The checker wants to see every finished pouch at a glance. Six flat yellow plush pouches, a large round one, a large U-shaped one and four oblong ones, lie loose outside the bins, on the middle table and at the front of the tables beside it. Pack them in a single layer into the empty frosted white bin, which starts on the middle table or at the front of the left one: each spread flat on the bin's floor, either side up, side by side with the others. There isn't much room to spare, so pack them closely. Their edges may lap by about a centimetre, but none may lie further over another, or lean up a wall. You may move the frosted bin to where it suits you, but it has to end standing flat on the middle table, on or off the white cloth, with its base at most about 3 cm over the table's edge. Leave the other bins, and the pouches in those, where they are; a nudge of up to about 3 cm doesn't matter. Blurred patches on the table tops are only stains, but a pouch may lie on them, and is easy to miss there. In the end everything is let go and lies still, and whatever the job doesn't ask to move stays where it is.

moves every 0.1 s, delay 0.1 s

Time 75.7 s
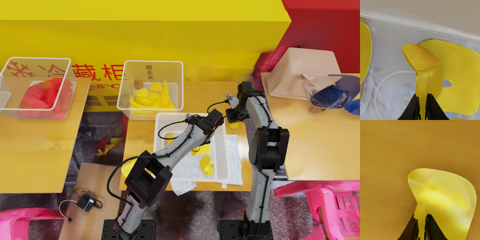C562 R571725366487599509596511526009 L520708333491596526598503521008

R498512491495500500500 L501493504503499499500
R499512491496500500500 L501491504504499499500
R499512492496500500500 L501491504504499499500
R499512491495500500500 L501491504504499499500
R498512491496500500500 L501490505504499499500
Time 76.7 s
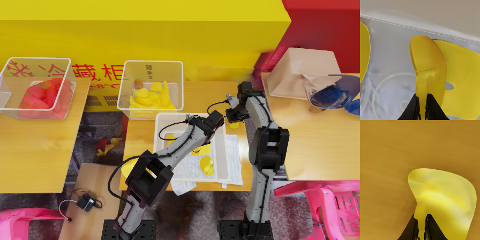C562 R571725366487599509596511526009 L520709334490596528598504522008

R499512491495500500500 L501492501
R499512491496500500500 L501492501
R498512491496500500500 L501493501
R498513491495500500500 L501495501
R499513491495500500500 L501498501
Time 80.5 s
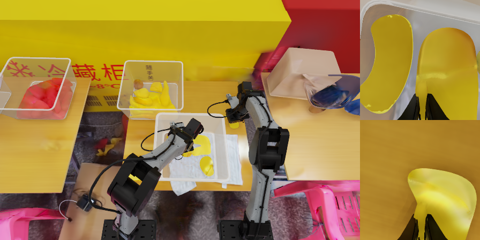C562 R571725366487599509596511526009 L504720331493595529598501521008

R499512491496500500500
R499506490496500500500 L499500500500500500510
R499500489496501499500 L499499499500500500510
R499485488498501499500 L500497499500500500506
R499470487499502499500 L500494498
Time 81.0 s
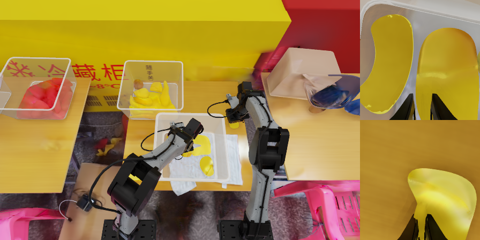C562 R571725366487599509596511526009 L504720331492595529598502520017

R499470488 L501494499
R499456493504502498500 L502490499
R499442496508503497500 L503486499
R499429496510503497500 L504482499
R499439499510503497500 L506482502504500497500
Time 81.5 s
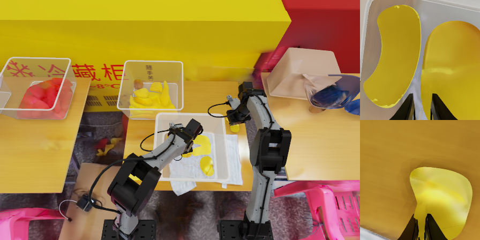C562 R570719360486599503596513524009 L502720328490596525598505520017

R497441498509503497500 L508476503505500497500
R495441496508503497500 L509471502505500496500
R494432495510503497500 L511465503506500496500
R495435502513503497500 L512465507508500494500
R492425496514503497500 L509456508507499493500
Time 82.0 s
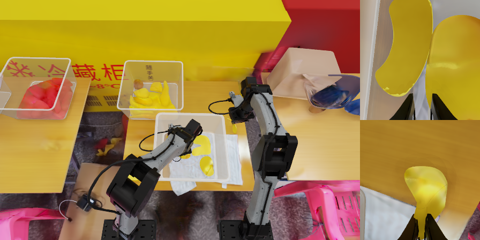C562 R569706356487599504597512523009 L501719326488597522598508520017

R488419486512504496500 L502449505505499493500
R482414477512505496500 L495434505505499492518
R486429486514504497500 L498445508506499491518
R485432481513505498500 L494440508506500491508
R486444477510505498500 L489445503503501492500
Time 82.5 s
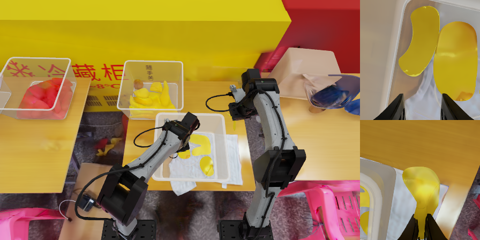C562 R563686350489599510597509521009 L498705325490597521597505522034

R483448475509505498500 L485443501503500491500
R481450474509504498500 L485442503504500490500
R489461479507504498500 L493454503505501491500
R489468479507504498500 L489460501504502491500
R488471475506504498500 L482462496502502491500
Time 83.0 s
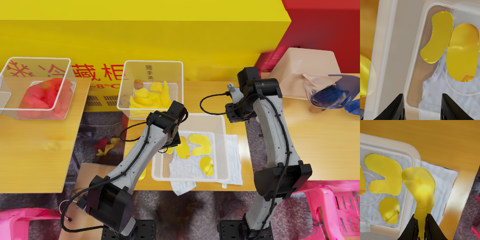C562 R556674342489598514598508520009 L489691323495599516597501524034

R488472475505504499500 L483463498502501491500
R486472472506504499500 L482466498504501490500
R484475469505505499500 L479472496503502490500
R480480464504505498500 L474482492501501489500
R479484464504505499500 L473489489500502489500
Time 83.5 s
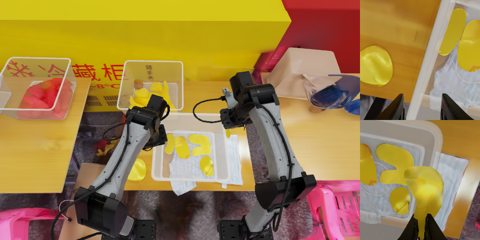C562 R549670333490598514598507519009 L478684321502599511596495527034

R481492465504506498500 L476502486498503490500
R482498469504506498500 L479510486496503490500
R484505473504506498500 L483517488496503491500
R487510476504506498500 L487520491496503491500
R490514478504506498500 L491523493497503492500
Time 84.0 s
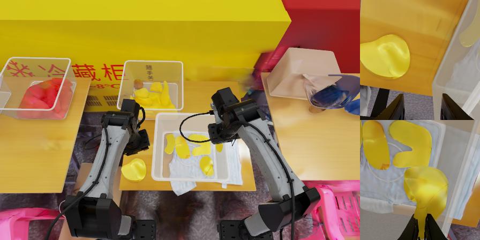C562 R539675320493599512598505518009 L466690315512599501595488530034

R491515481504506498500 L494526495496503492500
R492517484503506498500 L497531496495503493500
R493518486503505499500 L498534497494502493500
R494520488503505499500 L500534497494502494500
R495520489504504499500 L500533498494501494500
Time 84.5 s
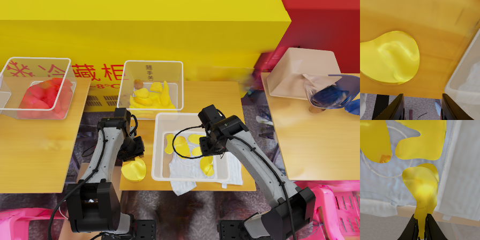C562 R534689313495600509599503515009 L462703312520598491594484531034

R495520491504504498500 L502527499496501495500
R496520492503503498500 L502521500497501496500
R499509495504503499500 L503510501499501497500
R500509497503503499500 L503504503
R499510499503503499500 L503500503
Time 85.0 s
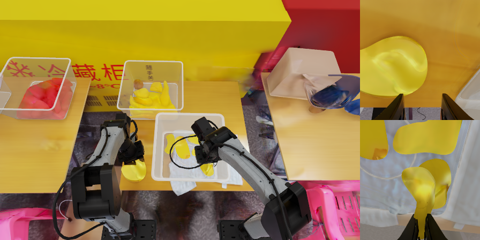C562 R532701310497600507599502513009 L462713310524596483593482531034

R498512498503502498500 L503499503
R499510498502502498500 L502499504
R500509498502502498500 L502499503
R501507500502502498500 L502499503
R500506500502502498500 L501499502
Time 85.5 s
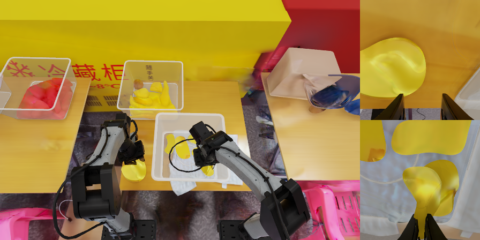C562 R530707309497600507599502512009 L462713311525596484593481531034

R500505500502502498500
R500504500503501498500
R501504500503501498500
R501505500502501498500
R501502501502502498500
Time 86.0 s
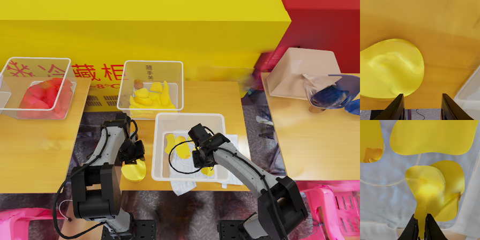C562 R530710308498600506599502512009 L462713311525596485593480531034

R501500501503502498500
R501497501503502498500
R501496501503501498500
R502496502503501499500
R502496502503501499500
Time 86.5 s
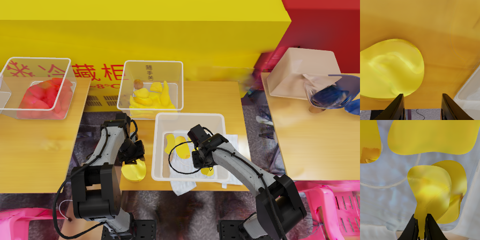C562 R530712308498600506599501512009 L462713311525596485593480531034

R501496501503501499500
R501496501
R500496501
R500495502
R500495501
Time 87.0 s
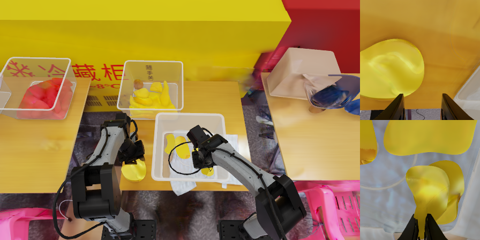C562 R530712308500600507599499511009 L462713311525596485593480531034

R499495501
R499497501
hold
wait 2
R493496500 L502506497501501500500
R485492499500498500500 L503513493501502500500
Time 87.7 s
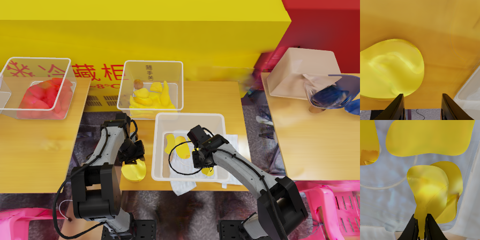C562 R530711308500600508599499511009 L462713311525596485593480531034

R476499499500497500500 L506522489
R472505502501497501500 L508524490
R479510501 L508518492
R482515503 L508515492
R484515503 L509514493497501500500
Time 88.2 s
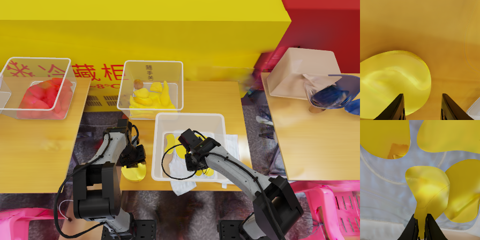C562 R522711306498600509599500515009 L462721310525596488593480530034

R485515503 L508514493497501500500
R488513503 L508514493496501500500
R490512503 L508514492496500500500
R493509503 L507512492495500500500
R495510503 L507510492495500500500
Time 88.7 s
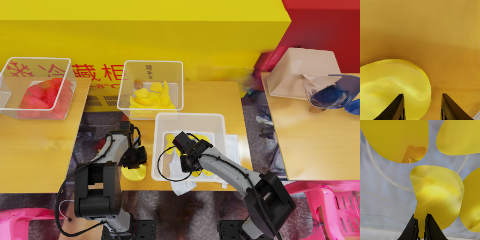C562 R518715306498600510599501515009 L463724310525596489594479529034

R496511504 L507510492495500500500
R497514503 L507511492495500500500
R498516501498500497500 L507512491495501500500
R499514499497500497500 L507512491495501500500
R501513498497500497500 L507512491495501500500
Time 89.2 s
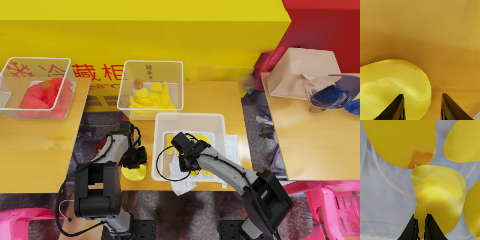C562 R516717307497599511599501515009 L464724310525596489593479529034

R501511499497500497500 L507512491495501500500
R501510499497500498500 L507512491495501500500
R501510499497500498500 L507512491495501500473
R501510499497500498500 L507512491495501500473
R501508499 L506511491495501500488
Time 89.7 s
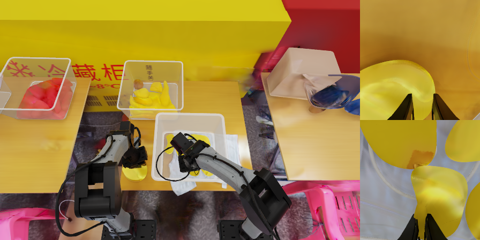C562 R517718307498600510599500515009 L464724310525596490593479529014

R500503500 L503509491495500500500
L503509491495501500500
L503509491495501500500
L503509491495501500500
L503509491495501500500
L503509491495501500500
L503509491495501500500
L503509491495501500500
L503509491495501500500
L503509491495501500500
L503509491495501500500
L503509491495501500500
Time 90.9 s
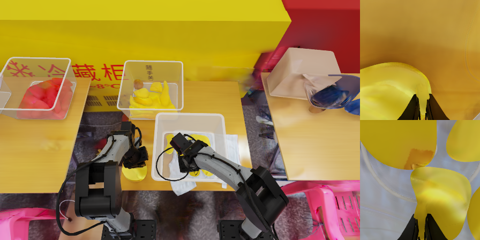C562 R517720307499600508599499515009 L465725310525596489593479529009

L503509491495501500500
L503509491495501500500
L503509491495501500500
L503509491495501500500
L503509491495501500500
L503509491495501500500
R500500500500500500510 L501500491496500500500
R500500500500500500510 L500492490498500500500
R500497500501500500506 L498477492501500500500
R500496500 L496463493504500500500
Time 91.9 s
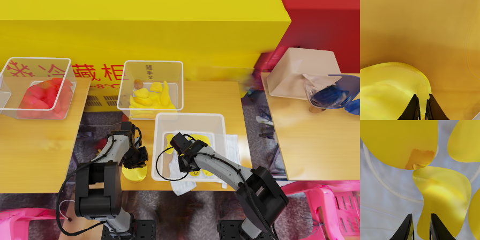C562 R516719307499600508599500515017 L465724309525596488593479529008

R500495500 L495459501508500500500
R500491500 L495454508512501501500
R500488499 L494450511513501501500
R500486500 L492444512514501501500
R499487501 L492455513513500501500
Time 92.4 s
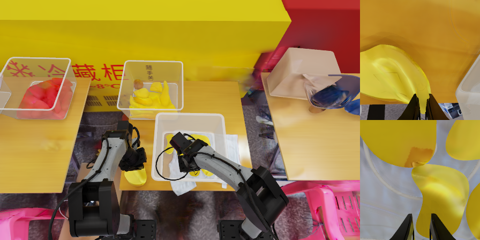C562 R517718307500600507599499515017 L465711305525596490594478528008

R499484500 L493455512513501501500
R499480500 L494453508512502501500
R499476500 L494445509514502501500
R497478501503500502500 L494453510513501501500
R503475500504500502500 L496454508513502501500
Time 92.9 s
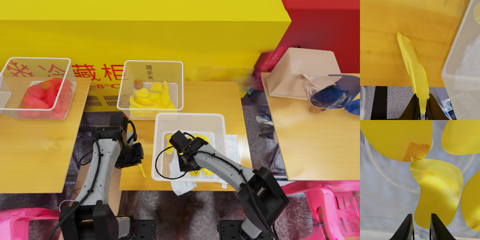C562 R517715306501600506599498515017 L464696306525597499594476524008

R509473499503500502500 L498452506513503502500
R514469498503500502500 L500445506515504502500
R510473501504499503500 L499453506514504502500
R521464500504500502530 L506446506515508503500
R532454496503499501530 L514437505517512504500
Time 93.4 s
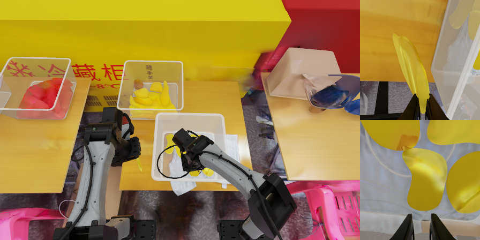C562 R521708304502600505599497515025 L464681307524597509595474519008

R541443496504499502514 L525433508520516506500
R542439497506498503500 L530438508520518507500
R538448496506498502500 L528456505515516508500
R534457496505497502500 L522471506512512508500
R532464495504497501500 L517482505508510508500
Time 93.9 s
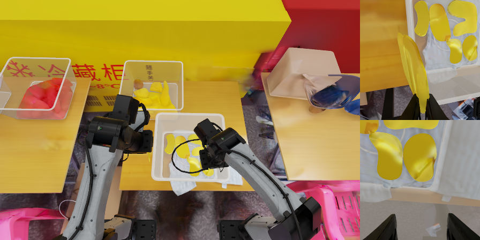C562 R537689302502600505599497512047 L477660310524595522597478491008

R522474497504497501500 L509486504506506506500
R523475495505497501500 L512486505507507506500
R529474493505497501500 L518486505508509507500
R528476493505498501500 L518487505507509506500
R528479493506497501500 L521491507507511507500
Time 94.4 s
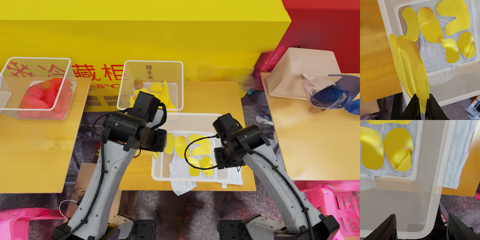C562 R548679300502600506599497512047 L487658311521595523596485476008

R531485490505497500500 L524494508508513509500
R536489487504497499500 L528501508507517512500
R538492485503496499500 L526505510507519514500
R538498483501496499500 L520511511505520515500
R538502481500495498500 L516515511504520516500
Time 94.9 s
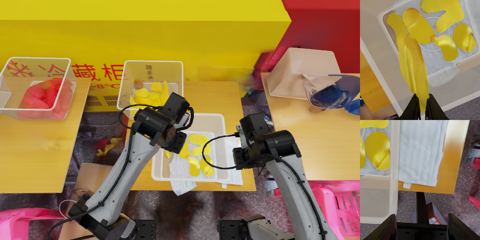C562 R562673299502599513599497510047 L499663313513597519589497455008

R536504480499494498500 L510519511502520517500
R536505480499494499500 L508521510501520517500
R535506480498494499500 L503524509499519517500
R533507480498494499500 L500527507498518517500
R525506483499493500500 L496530506496517517500
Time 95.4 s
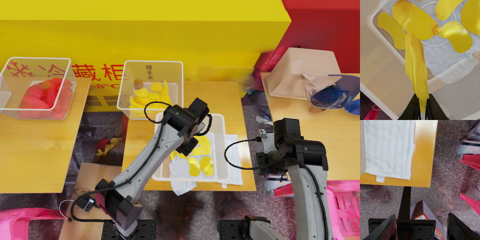C562 R579673295504599513599494509047 L504676314497599511575510434008

R518505485499493500500 L494533504494517517500
R508505488499494500500 L491533508494515515500
R501505490499495501500 L490529510495513512500
R498505492499497501500 L490519509498509509500
R497504492 L489512512500506506500
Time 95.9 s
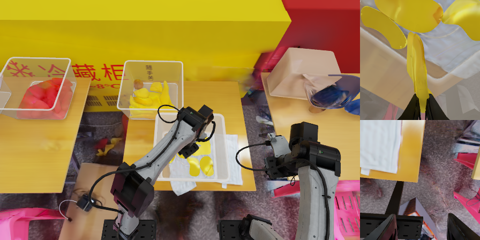C562 R586674292505599512599494514047 L503690315481598502560513421008

R497504492 L488508515502504504500
R497504492 L486507517502502503500
R498503494 L485507516501501503500
R499502497 L486505514501501503500
R500501498 L489503511501501503500
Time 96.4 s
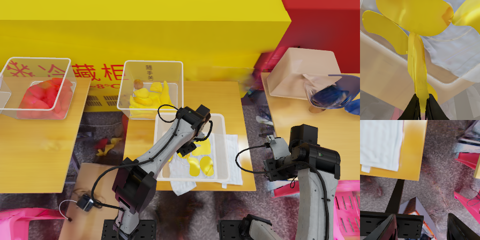C562 R586675291504599512599494515047 L501695319480598502556513419008

L490504509
L491505508
L491507508
L491507508
L491504507
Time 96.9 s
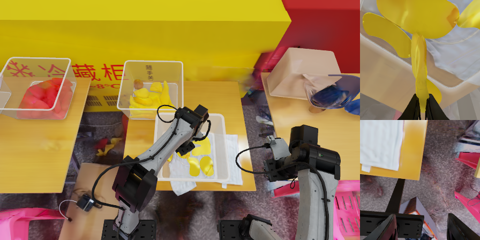C562 R586675290504599511599495515047 L501697320479598502556513418008

L491501506
L491499506
L492499506
L492499507
L494499505
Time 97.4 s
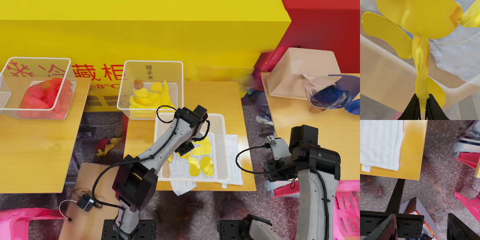C562 R586675290504599511599495515047 L500698320479598502556514418008

L496499504
L499499502
hold
hold
hold
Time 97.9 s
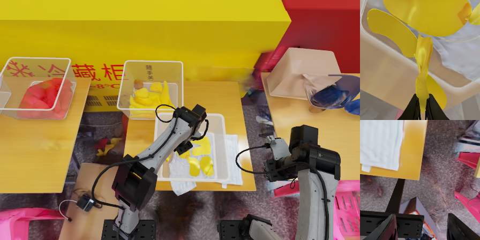C562 R586675290504599511599495515047 L498698321477597503555516418008

hold
hold
hold
hold
hold
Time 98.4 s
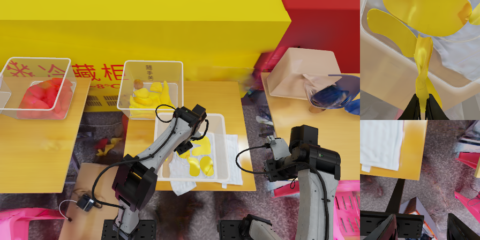C562 R586675290504599511599495515047 L498698321477597503555516418008

hold
hold
hold
hold
hold
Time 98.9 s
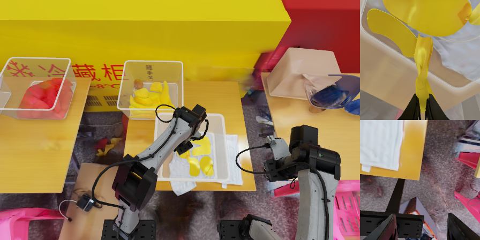C562 R586675290504599511599495515047 L498698321477597503555516418008

hold
hold
hold
hold
hold
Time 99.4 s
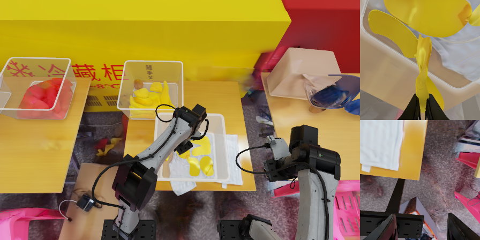C562 R586675290504599511599495515047 L498698322477597503555516418008

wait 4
L501497497
L502494495
L506493488498500499500
L510492482497499498500
L515498474494498497500
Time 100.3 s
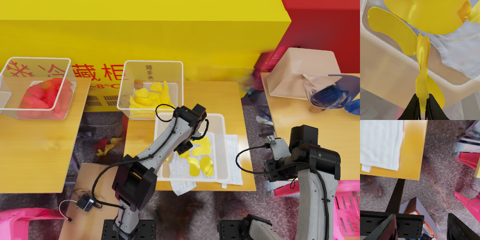C562 R586675290504599511599495515047 L498697321476597502555515418008

L521503467493499496500
L522511463490498495500
L520517460487498495500
L516524460486498496500
L516528462485498496500
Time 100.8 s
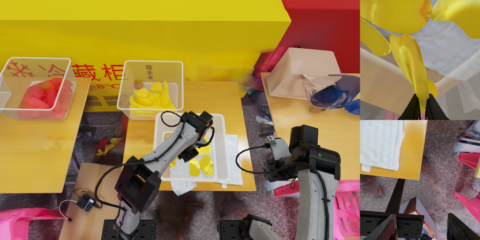C562 R586675290504599511599495515047 L504700311480598492556505417008

L514532468487499496500
L512533474488499497500
L507529478490499498500
L504525483491499499500
L501521486492500499500
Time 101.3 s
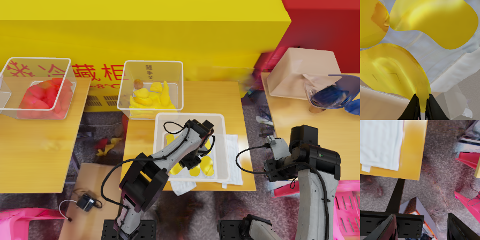C562 R586675290504599511599495515047 L508710304484597481557493418008

L500519489493500499500
L499517490494500499500
L499516491494501499500
L497514491494501500500
L496513493494501500500
